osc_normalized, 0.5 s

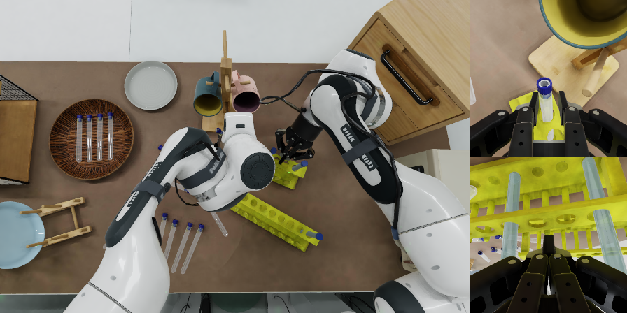R 579 -125 121, -56 38 -74, -58 -81 3, 0. L 658 48 120, 42 19 -89, 69 -70 17, 27. Camera 464 36 897, 16 -3 -99, -1 -100 2

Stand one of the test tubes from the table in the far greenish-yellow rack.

[0.003, 0.001, 0.002, 0.001, 0.009, 0.002, 1.00, 0.008, 0.003, 0.004, 0.001, 0.004, -0.004, 0.40]
